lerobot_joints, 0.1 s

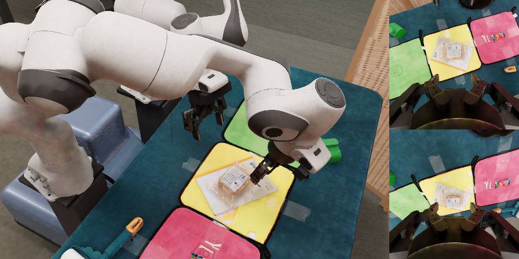R joints -28 33 52 -103 -18 110 2, 550 -56 178, -26 6 -96, -29 -96 2, 85. L joints 96 25 -124 -159 57 152 -104, 353 8 172, 29 -10 -95, -31 -95 1, 85. Camera 653 -623 904, -34 61 -72, 87 48 0
{"right_j1.pos": -28.1, "right_j2.pos": 33.4, "right_j3.pos": 51.6, "right_j4.pos": -102.9, "right_j5.pos": -17.9, "right_j6.pos": 110.2, "right_j7.pos": 2.3, "right_grip.pos": 100, "left_j1.pos": 95.6, "left_j2.pos": 24.9, "left_j3.pos": -123.8, "left_j4.pos": -159.1, "left_j5.pos": 57.0, "left_j6.pos": 152.3, "left_j7.pos": -104.3, "left_grip.pos": 100}

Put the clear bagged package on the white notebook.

{"right_j1.pos": -28.0, "right_j2.pos": 34.5, "right_j3.pos": 51.7, "right_j4.pos": -101.8, "right_j5.pos": -17.9, "right_j6.pos": 109.9, "right_j7.pos": 2.2, "right_grip.pos": 100, "left_j1.pos": 97.2, "left_j2.pos": 26.3, "left_j3.pos": -125.2, "left_j4.pos": -160.0, "left_j5.pos": 58.5, "left_j6.pos": 152.0, "left_j7.pos": -105.2, "left_grip.pos": 100}
